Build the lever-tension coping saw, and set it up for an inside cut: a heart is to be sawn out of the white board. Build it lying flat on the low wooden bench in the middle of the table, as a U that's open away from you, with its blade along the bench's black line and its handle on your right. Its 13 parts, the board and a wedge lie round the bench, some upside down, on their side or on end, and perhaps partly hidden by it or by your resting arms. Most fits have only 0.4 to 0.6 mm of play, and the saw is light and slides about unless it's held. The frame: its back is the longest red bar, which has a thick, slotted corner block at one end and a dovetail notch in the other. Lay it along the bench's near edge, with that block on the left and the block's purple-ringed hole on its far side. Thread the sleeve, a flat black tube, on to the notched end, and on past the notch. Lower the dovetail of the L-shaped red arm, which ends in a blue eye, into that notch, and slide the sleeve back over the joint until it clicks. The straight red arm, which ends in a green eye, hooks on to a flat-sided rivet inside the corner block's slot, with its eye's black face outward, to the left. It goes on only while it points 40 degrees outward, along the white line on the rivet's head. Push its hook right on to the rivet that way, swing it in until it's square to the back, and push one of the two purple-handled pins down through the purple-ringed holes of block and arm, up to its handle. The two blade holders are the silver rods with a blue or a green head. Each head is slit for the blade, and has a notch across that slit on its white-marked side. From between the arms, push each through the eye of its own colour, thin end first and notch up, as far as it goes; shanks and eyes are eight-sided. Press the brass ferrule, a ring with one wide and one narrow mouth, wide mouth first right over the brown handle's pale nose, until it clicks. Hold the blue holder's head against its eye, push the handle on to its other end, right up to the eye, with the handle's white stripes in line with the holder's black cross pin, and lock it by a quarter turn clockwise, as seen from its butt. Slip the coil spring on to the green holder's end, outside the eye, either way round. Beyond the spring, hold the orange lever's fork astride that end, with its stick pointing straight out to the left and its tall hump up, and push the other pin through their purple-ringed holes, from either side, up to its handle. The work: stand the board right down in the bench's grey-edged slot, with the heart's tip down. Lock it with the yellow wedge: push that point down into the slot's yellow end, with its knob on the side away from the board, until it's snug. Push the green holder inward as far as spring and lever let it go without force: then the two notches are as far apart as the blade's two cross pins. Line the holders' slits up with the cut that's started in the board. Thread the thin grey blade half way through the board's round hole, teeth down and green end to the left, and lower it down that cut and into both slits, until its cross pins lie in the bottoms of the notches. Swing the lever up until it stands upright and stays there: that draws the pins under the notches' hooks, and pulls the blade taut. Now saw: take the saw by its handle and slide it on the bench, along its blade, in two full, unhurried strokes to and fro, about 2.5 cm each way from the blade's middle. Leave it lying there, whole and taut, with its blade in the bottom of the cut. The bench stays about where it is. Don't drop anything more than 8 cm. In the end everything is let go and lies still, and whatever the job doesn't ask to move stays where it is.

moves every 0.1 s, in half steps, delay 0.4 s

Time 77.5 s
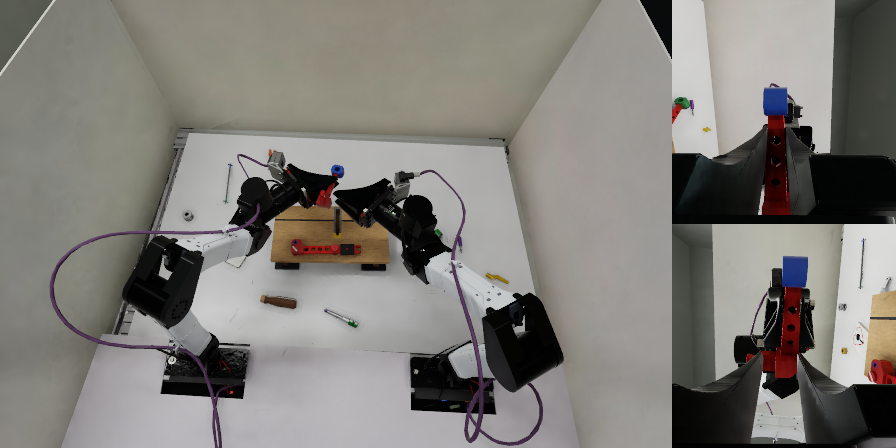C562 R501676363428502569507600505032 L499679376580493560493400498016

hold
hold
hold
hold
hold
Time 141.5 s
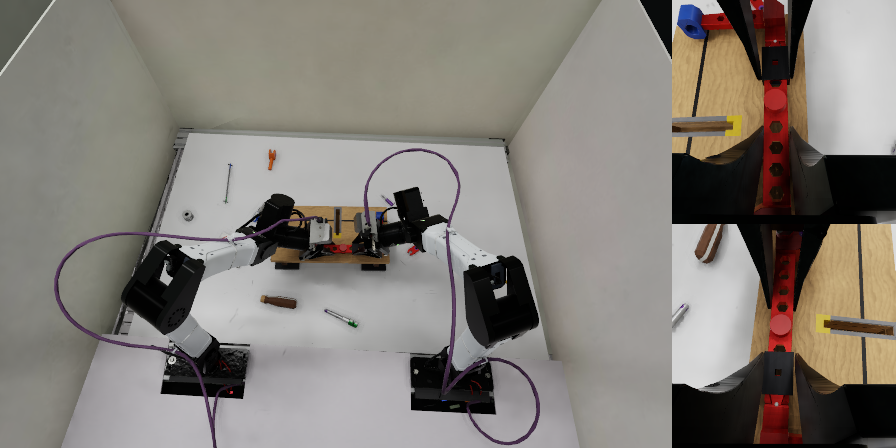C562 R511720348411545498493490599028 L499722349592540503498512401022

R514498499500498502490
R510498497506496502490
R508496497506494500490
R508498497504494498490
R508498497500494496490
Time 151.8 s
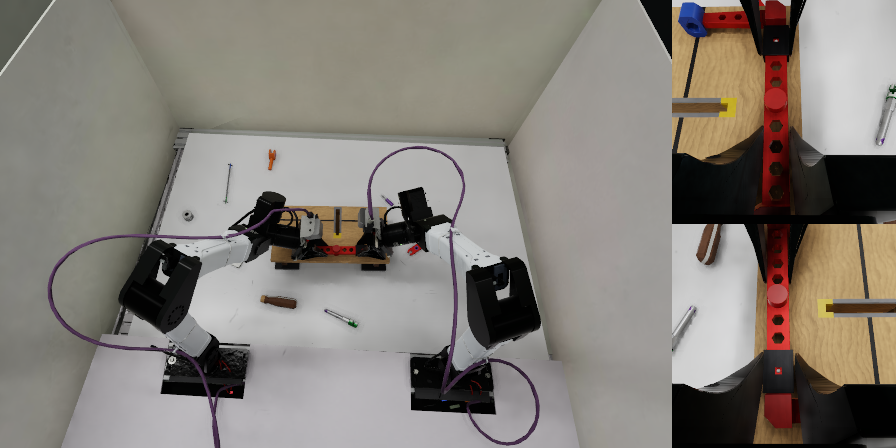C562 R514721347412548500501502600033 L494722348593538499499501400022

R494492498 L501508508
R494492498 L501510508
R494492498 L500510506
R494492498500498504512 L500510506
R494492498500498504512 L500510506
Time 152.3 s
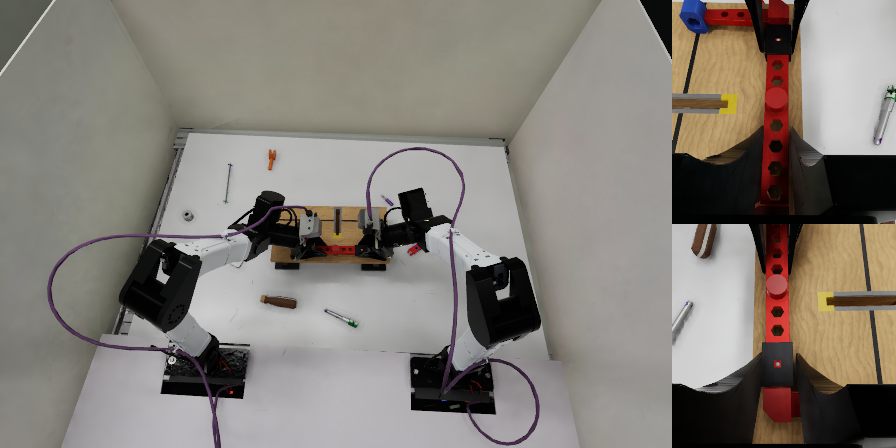C562 R514722348413549501502502600029 L494723348593538499500498400022

R494492498500498504509 L500510506
R494492500 L500510506
R494492500 L500510506
R494492500 L500510506
R502480500 L500510506
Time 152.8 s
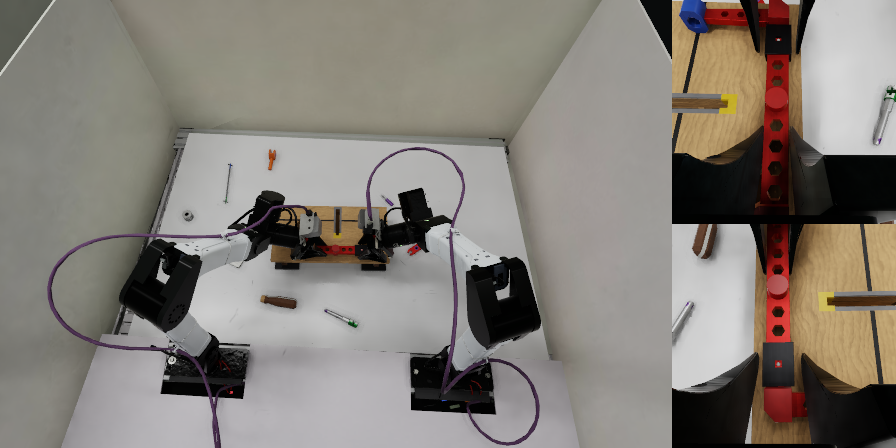C562 R514722347413549501502502600040 L494723348593538499500498400022

R510468499 L500510506
R518454501 L500510506
R526438504504498504500 L500510506
R530416506508498503500 L500510506
R530396504512496505500 L500510506
R526374502506502498500 L500510506
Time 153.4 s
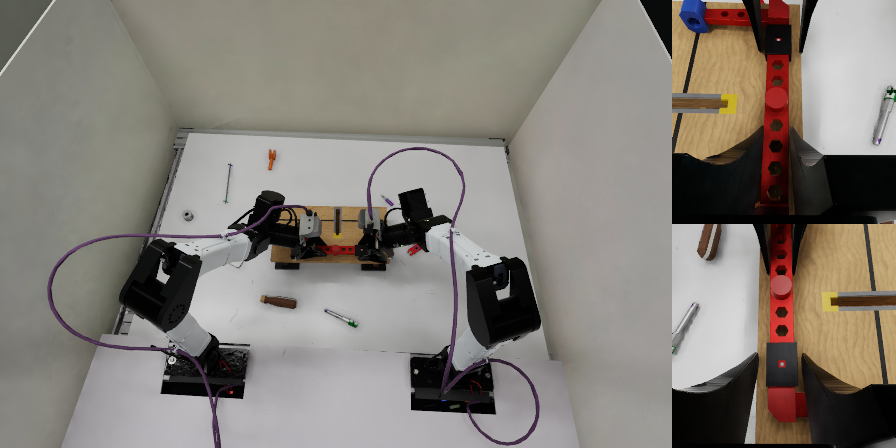C562 R515721347413549499502505600040 L494723348593538499500498400022

R526362500497508490500 L500510506
R532408500482522477500 L500510506
R544464497469538464500 L500510506
R556524494459552455500 L500510506
R562548502456560449500 L500510506
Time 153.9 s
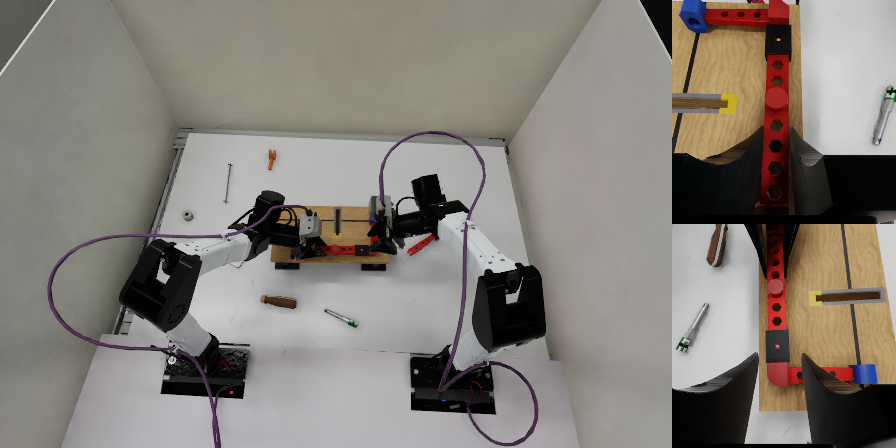C562 R520708349413549501504506600040 L494723348593538499500498400022

R563546513462566451500 L500510506
R566546519466570450500 L500510506
R566544523470574452500 L500510506
R564546523472576452500 L500510506
R564544523477578454500 L500510506
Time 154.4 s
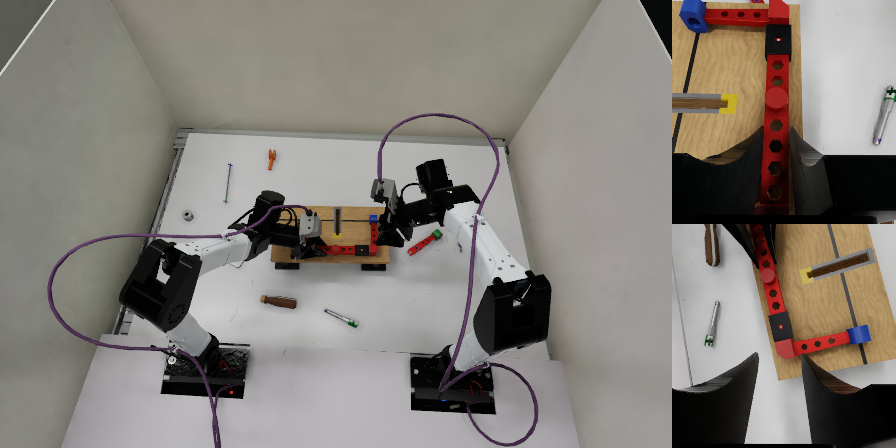C562 R527705349426566508531524592040 L494723348593538499500498400022

R562544526481578455500 L500510506
R562540528487580457500 L500510506
R564538527491582459500 L500510506
R564534529497584458500 L500510506
R566532531501584460500 L500510506
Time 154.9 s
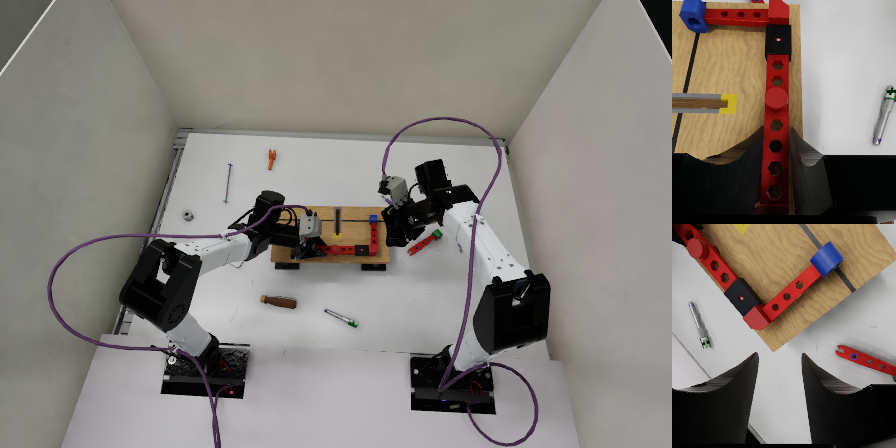C562 R536712352450585519571527564040 L494723348593538499500498400022

R567526535507586461500 L500510506
R567522537511586461500 L500510506
R569516539517586463500 L500510506
R567512539521586462500 L500510506
R569506539527586462500 L500510506
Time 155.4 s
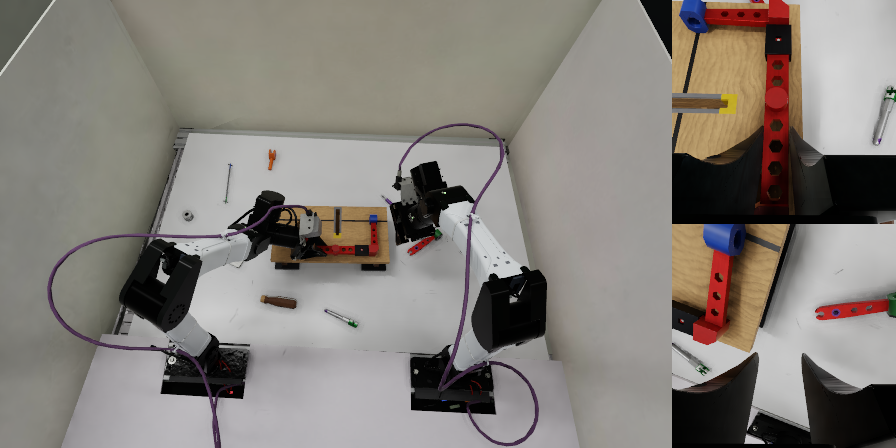C562 R545716354477594527595516527040 L494723348593538499500498400022

R571502539533586462500 L500510506
R573496539537584463500 L500510506
R575490539541584463500 L500510506
R577484541547582462500 L500510506
R577480541551580462500 L500510506
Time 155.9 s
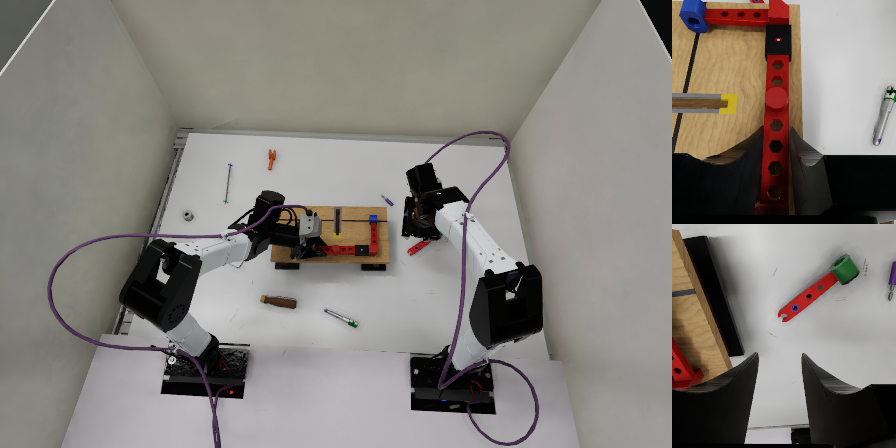C562 R554719358508594534598499480040 L494723348593538499500498400022

R575484541557576462500 L500510506
R575488541561574461500 L500510506
R563528534552558466500 L500510506
R550564528542544471500 L500510506
R540570525530528476500 L500510506
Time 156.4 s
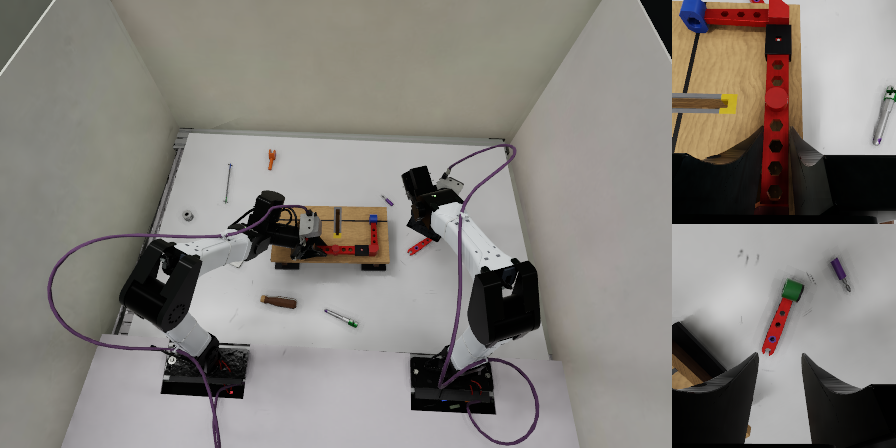C562 R563719363539584539578493438040 L494723348593538499500498400022

R534556530525516480500 L500510506
R526516532525510482500 L500510506
R524488532525508484500 L500510506
R524478524519508483500 L500510506
R527478514515508481500 L500510506
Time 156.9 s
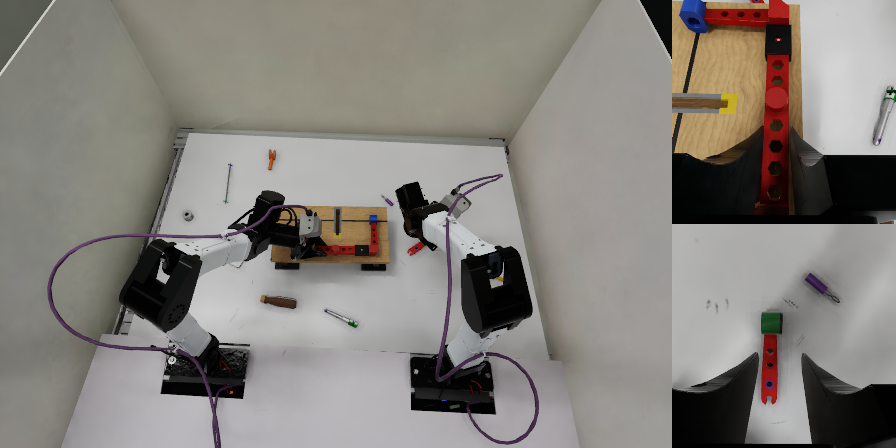C562 R571734364558572538558496418040 L494723348593538499500498400022

R527480508511508481500 L500510506
R529480508511508481500 L500510506
R527484506509506483500 L500510506
R522486502507506485500 L500510506
R518490499503504488500 L500510506
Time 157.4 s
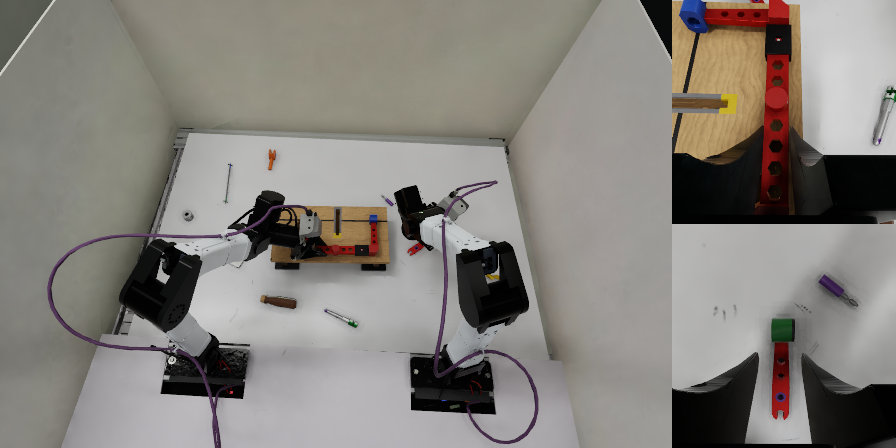C562 R570735367558570542557502418040 L494723348593538499500498400022

R512490499501502492500 L500510506
R508494499 L500510506
R502498498 L500510506
L500510506
L500510506
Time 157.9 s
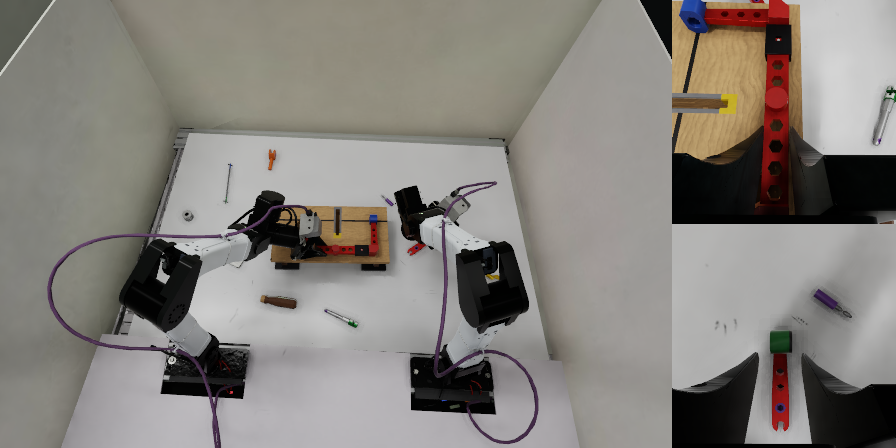C562 R573733368563564543555502416040 L494723348593538499500498400022

L500510506
R506514504 L500510506
R511526509 L500510506
R513532511 L500510506
R513536513 L500510506502496504500
R509534511 L500510506
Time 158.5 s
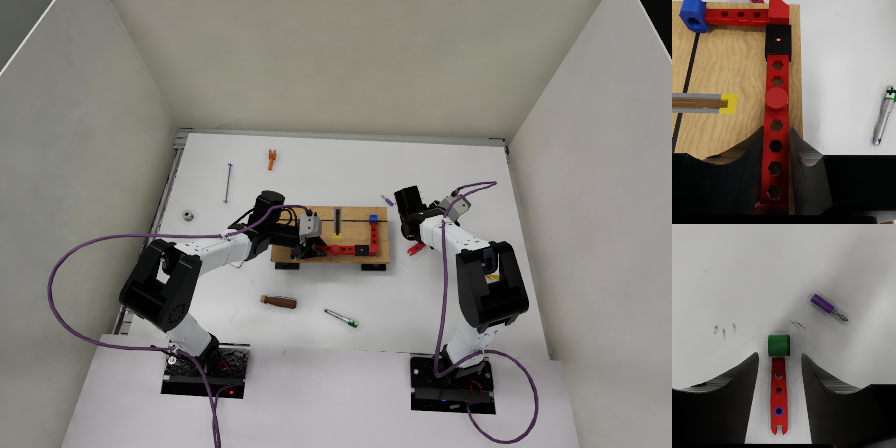C562 R574733369565563543554501416040 L494723348593538499500498400022

R505530512 L500510506
R503526512 L500510506502496504500
R503524510 L500510506502496504500
R503524510 L500510506502498504500
R503526510 L500510506504498504500
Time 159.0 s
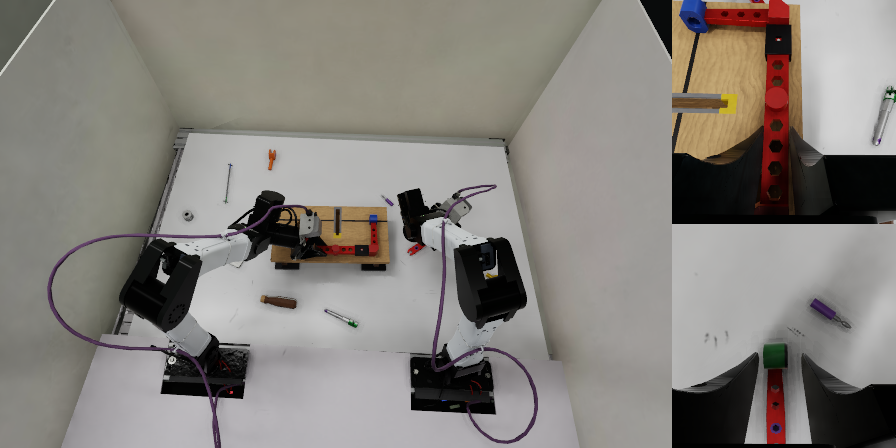C562 R576737369565562543554501416040 L494723348593538499500498400022

R501524508 L500510506504498504500
R498520506 L500510506504498504500
R496514504 L500510506504498504500
R494512504 L500510506504498504500
R496512502 L500510506504498504500
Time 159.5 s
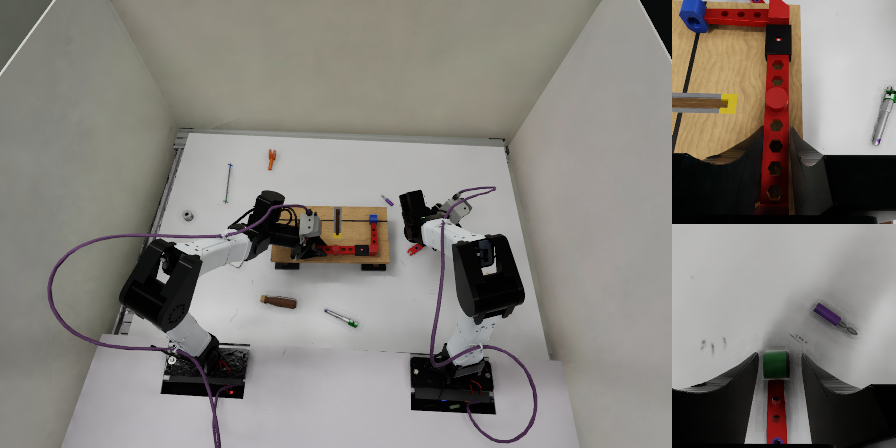C562 R578740371566562543554501416040 L494723348593538499500498400022

R496512502 L500510506504498504500
R494512500 L500510506504498504500
R494510500498498504471 L500510506504498504500
R494506500498498502471 L500510506504498504500
R496504500500498502478 L500510506504498504500
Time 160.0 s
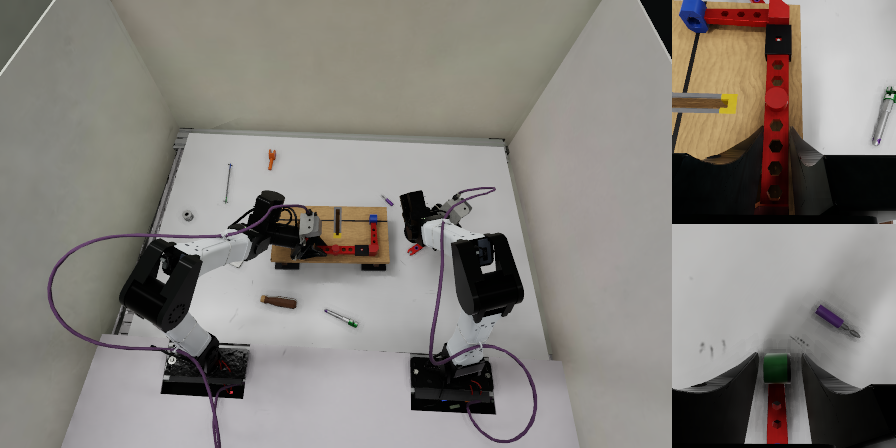C562 R578741371566562543554501416040 L494723348593538499500498400022

R496502500500500502489 L500510506504498504500
R496502500500500502489 L500510506504498504500
R496502498500500502489 L500510506504498504500
R498502498 L500510506504498504500
R498502498 L500510506504498504500
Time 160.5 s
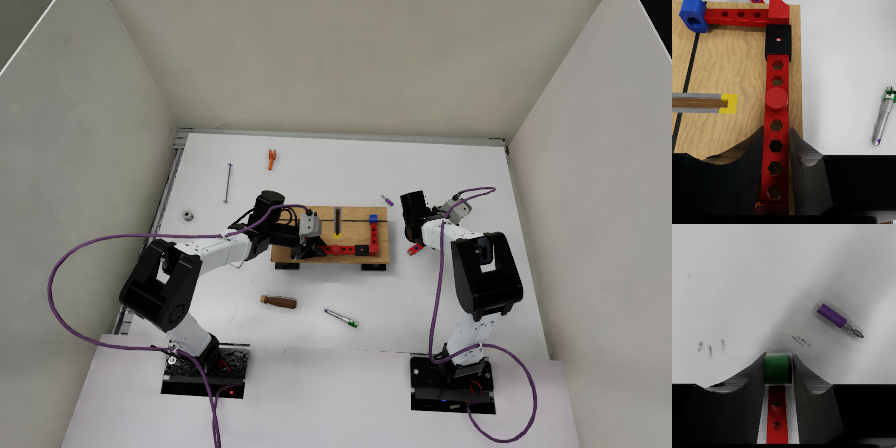C562 R578742371565563543555501416023 L494723348593538499500498400022

L500510506504498504500
L500510506504498504500
L500510506504498504500
L500510506504498504500
L500510506504498504500
L500510506504498504500
L500510506504498504500
L500510506504498504500
L500510506504498504500
L500510506504498504500
L500510506504498504500
R498488500 L500506502502498502490
R498472500 L500500500500500500490
R498454502 L500500500500500500514
R498434502
R497390516 L500500500500500500513
R496348534508502497490
R497302542512502495490 L494486500
R500282530512504495490 L486474501
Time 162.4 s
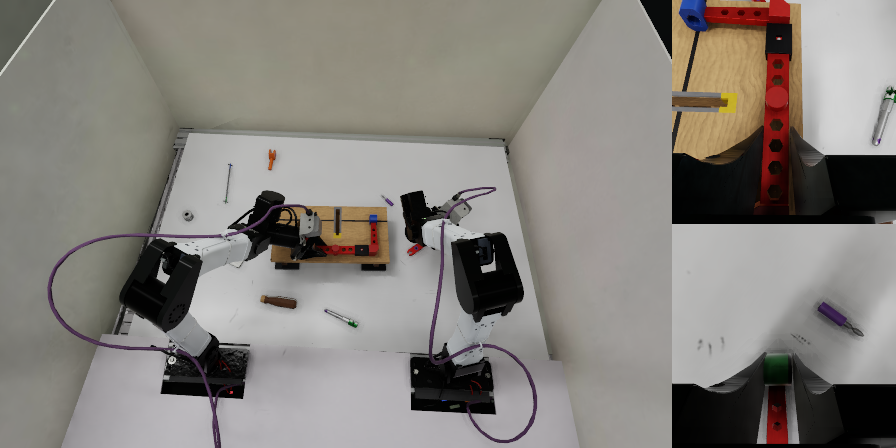C562 R577742370563565542556499417023 L494723348592538499501497400034

R510280497506504494490 L476458502
R514286471499504492490 L468444500506502498500
R511300453502504498490 L468418498504502496500
R502308448506502504490 L472396498504502494500
R467376488524500520490 L492382505487494487500
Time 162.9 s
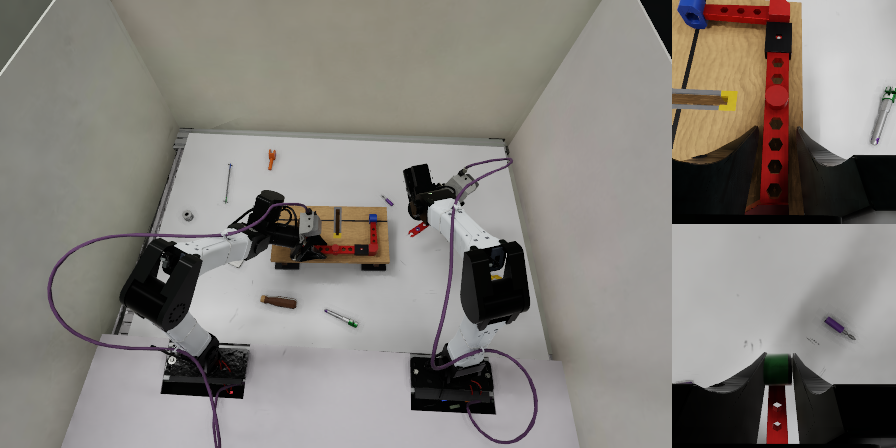C562 R575715378562565545556504417023 L492723349592539500502494400035

R434440531537496535490 L507376512475484482500
R403492569548492549490 L519380513460474477500
R383514599556488558490 L525386512452468475500
R372506610563486564490 L527380514448464472500
R366488618569486569490 L530370520450464470500
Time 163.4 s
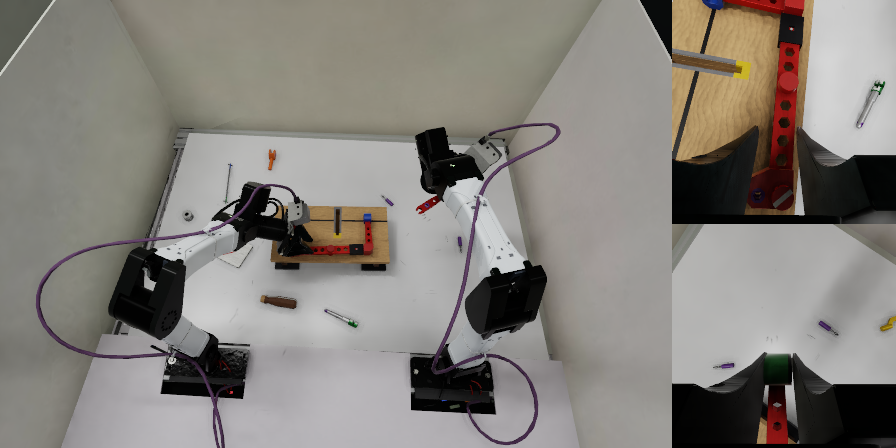C562 R572689377556566549555514418023 L484716351590544504514481403035

R362468614571484571490 L530360526451464465500
R359456606571482573490 L532352530455464463500
R358446590569476573490 L532348532457464461500
R359436578567474573490 L532346530457464459500
R362422558567470573490 L530342532459466457500
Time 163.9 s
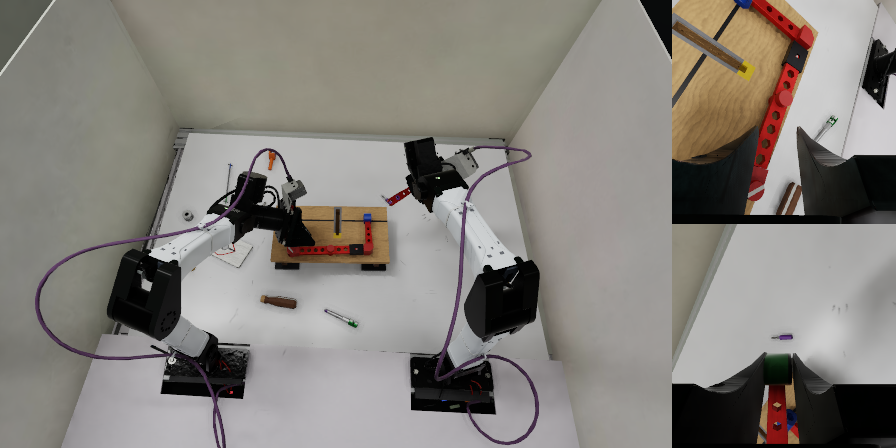C562 R552699390528567569549552430023 L485709353589544510537441428035

R365408544567466573490 L528336532459466455500
R371396517567462573490 L528334530463468455500
R376386501567458573490 L528334530464470452500
R384376474565456571490 L538358521485482461500
R391370456565452571490 L547380517504494468500
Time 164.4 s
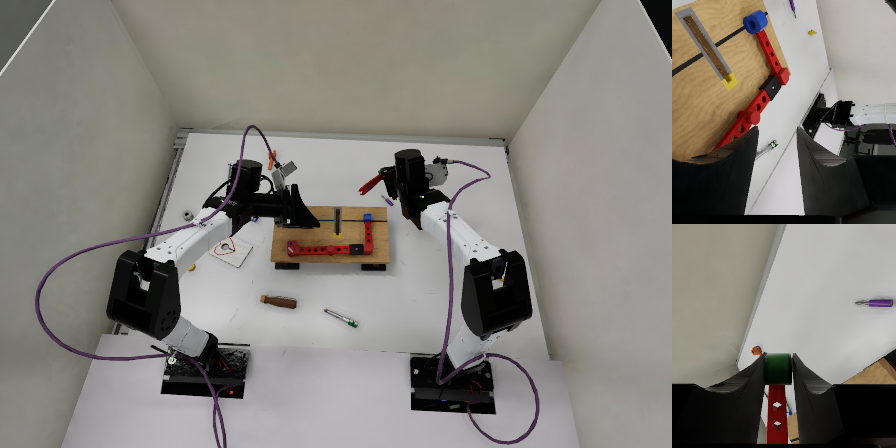C562 R533701398496553585532581451023 L488699358590540519544416468035

R402366427565448569490 L543396507518502475500
R411364406565444568490 L536408499526508478500
R428368393562446560490 L531420492529512482500
R442370386560448554490 L526424492531514484500
R454382417551460542490 L525426490531514484500
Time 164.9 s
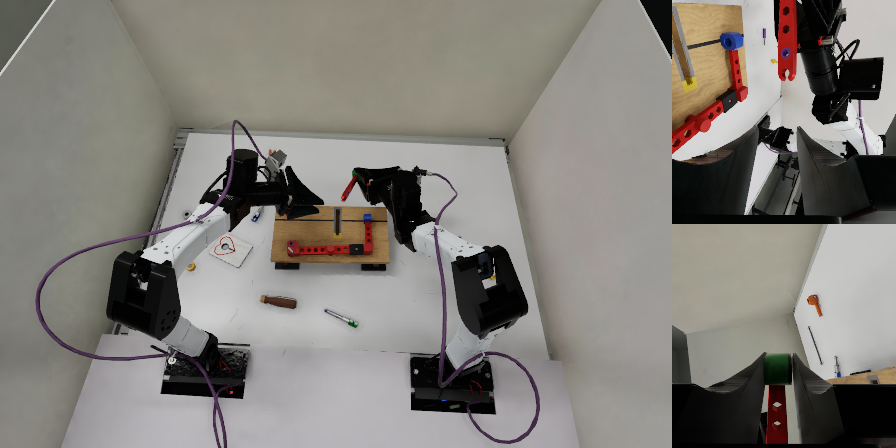C562 R512696393458519588502598480023 L491687364589535529535406506035

R460396451544472533490 L525426488531514484500
R472414478534484522490 L523428488531514486500
R483430489527492516490 L515438489525512486500
R490428495523496514490 L507452491521510490500
R492428497523498512490 L502466494516506493500
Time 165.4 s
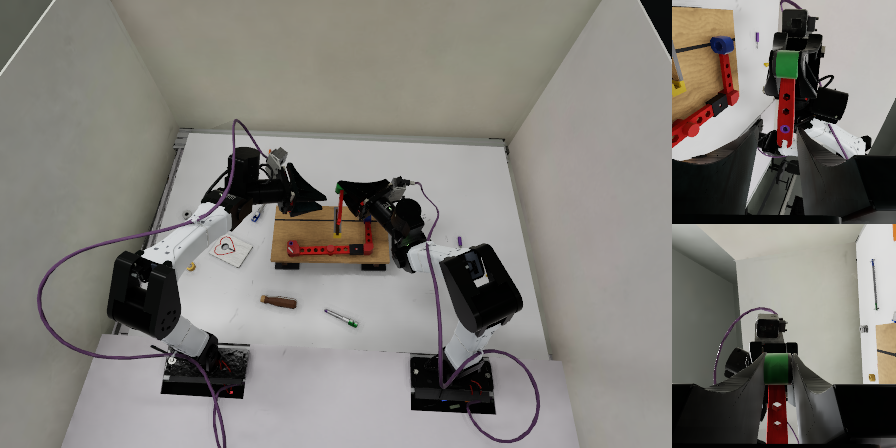C562 R503687378435490576481598496023 L492686365589534529533406506035

R494434498521500513490 L500478494510504495500
R494436500521500511490 L498488496506502500500
R494440500519500511490
R496456500515500507490 L498506502
R498478500506502504490 L498508502
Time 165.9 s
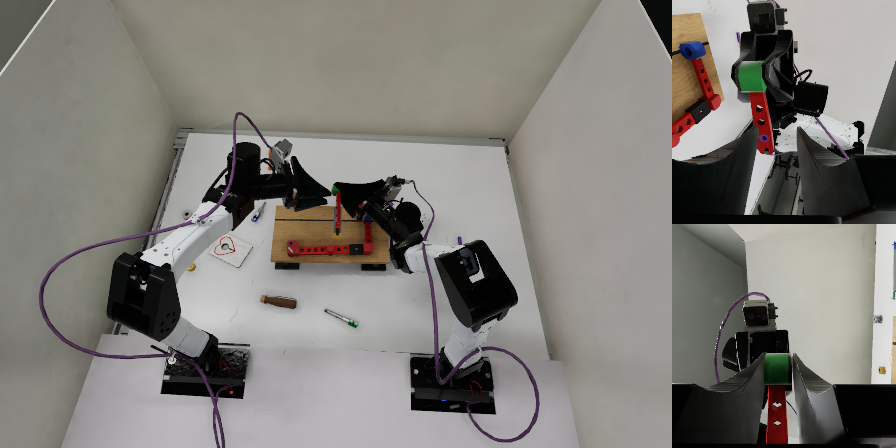C562 R501685376432484571477597499023 L495678364593525527527404494035

R500496500 L498510502
L498510502
R502504504 L498510502
R504504504 L498508502
R504504504 L498508502
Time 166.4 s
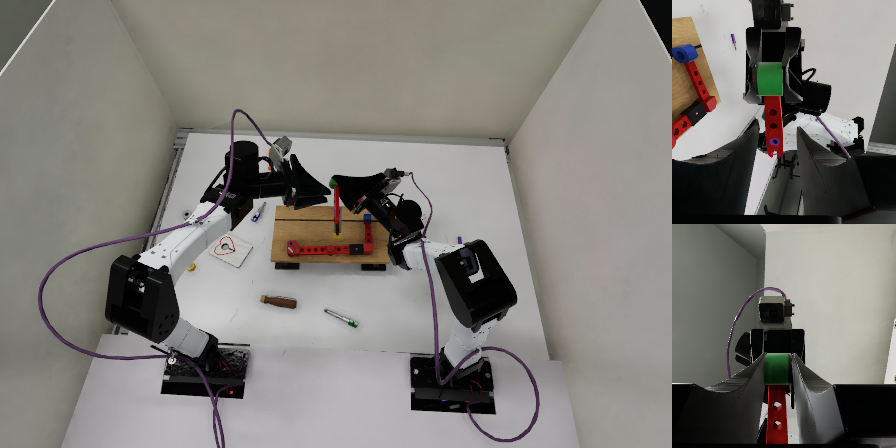C562 R499677376432475569472596508023 L495676364593523527527404491035

R504504504 L500506502
R502504504 L500504502
R502504502 L500504502
R502504502 L498504504
L500504504
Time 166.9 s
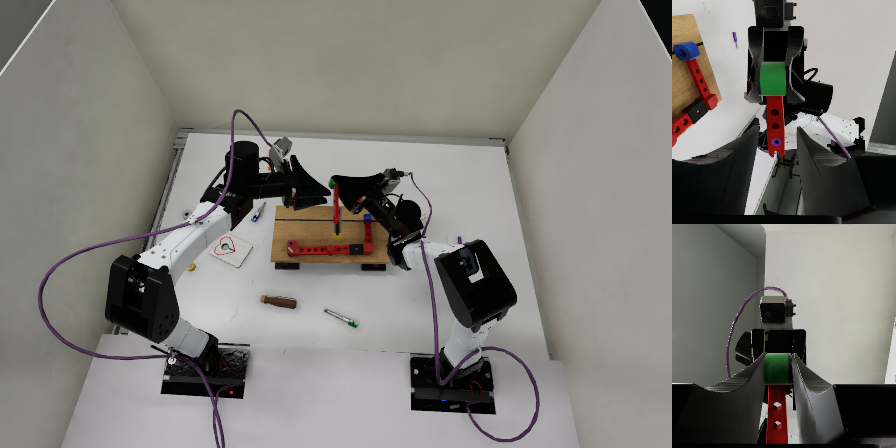C562 R499677376432475569472596508023 L495677363593524527527404492035

L500504502
hold
L500504504
R502496498 L500504502
R502496498
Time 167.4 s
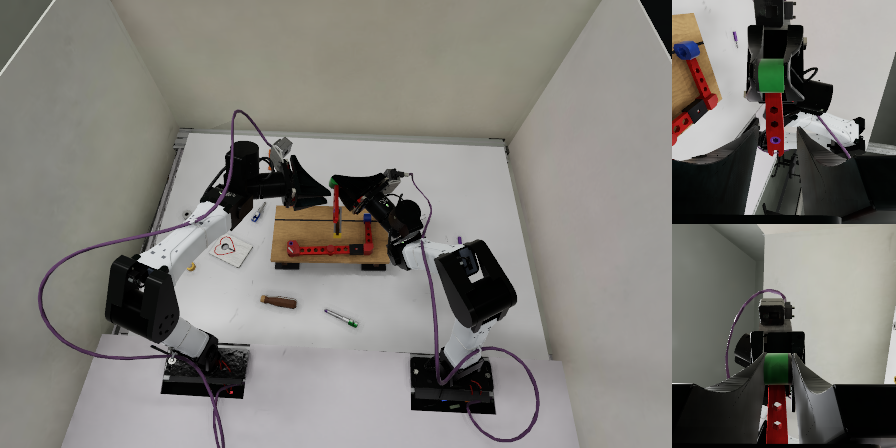C562 R499678377433476570473596507023 L495677363593525527527404492035

R502496498 L510508503
R502496498 L516512505
R502496498 L518514505
L522514504
L523512506
L525508508
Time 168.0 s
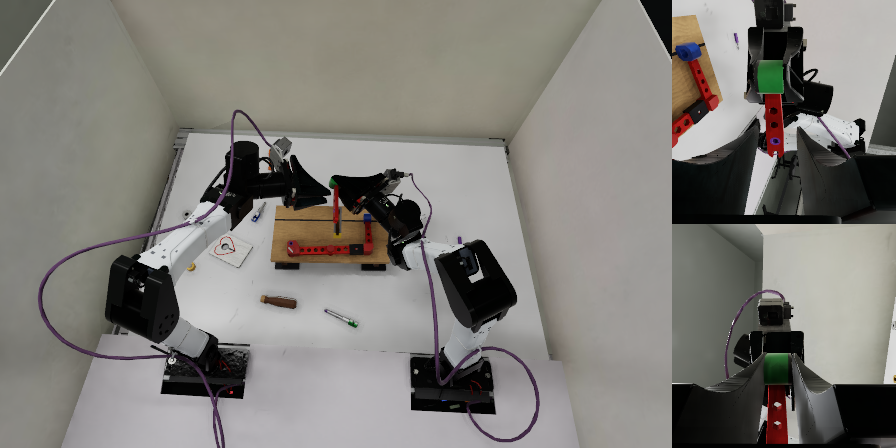C562 R499678377433476570473596506023 L495677364593525527528404493035

R500504500 L523506508
R500504500 L523502508
R500504500 L523498510
L519496509
L515494507
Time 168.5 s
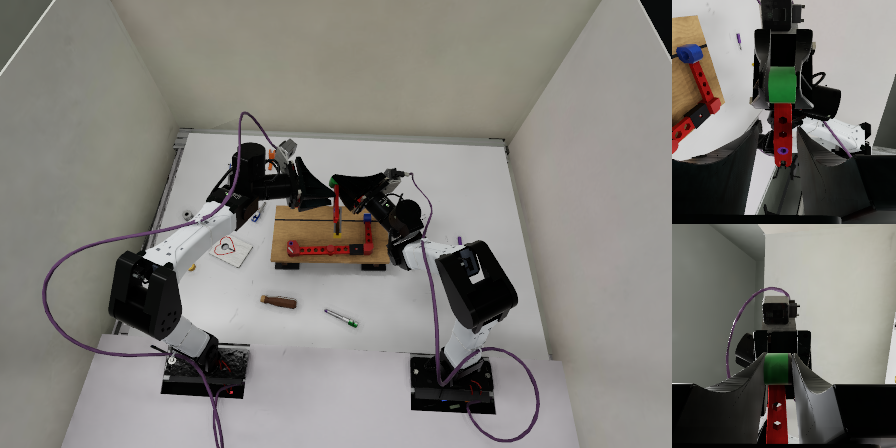C562 R500677376433476570472596507023 L498680364593526527529405493035

L510494505
L508494505
L508494505500500496472
L508494505500500496472
L506498506498500498481
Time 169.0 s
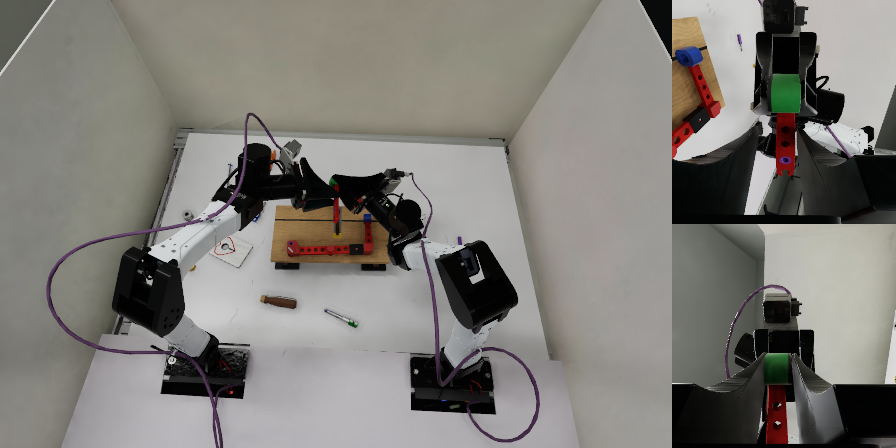C562 R500677376433476570472596507023 L500681364593527527529405493035

R500496498 L504504504498500500491
R500496498 L504504504498500500491
R498496496 L502502502498500500491
R498496496
R498494496
